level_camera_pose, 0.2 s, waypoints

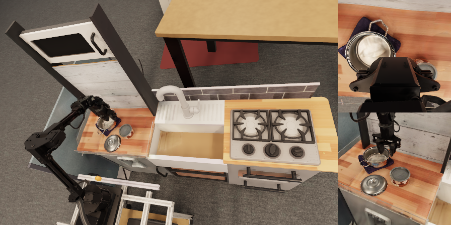R -490 702 429, 1 100 0, 100 -1 -8, 30. Camera 875, -24 84 49, 96 28 0
R378676357501600500600499492030

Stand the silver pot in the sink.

R378678357499600499600501492030
